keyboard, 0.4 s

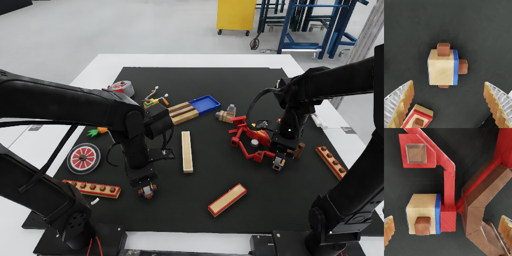R 280 492 455, 6 99 11, 49 -13 86, 90. L -141 493 343, 0 100 1, 40 1 -92, 63. Camera 566, -1 66 76, 100 1 0

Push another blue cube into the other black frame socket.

L> f21 s1
